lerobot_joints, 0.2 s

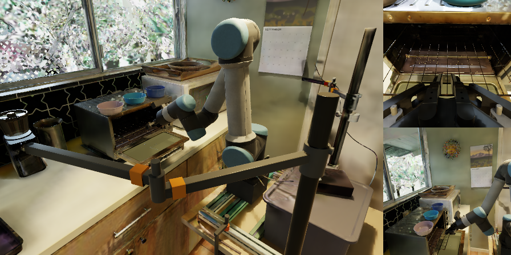R joints -168 -81 147 -210 -93 2, 445 220 170, 80 12 -59, 14 -99 0, 17. Camera -422 823 642, 63 -65 -42, -72 -69 0
{"j1.pos": -167.6, "j2.pos": -81.2, "j3.pos": 147.3, "j4.pos": -210.3, "j5.pos": -93.5, "j6.pos": 2.4, "grip.pos": 20}

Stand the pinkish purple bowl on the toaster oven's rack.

{"j1.pos": -167.9, "j2.pos": -87.8, "j3.pos": 145.2, "j4.pos": -196.9, "j5.pos": -93.0, "j6.pos": 2.4, "grip.pos": 20}
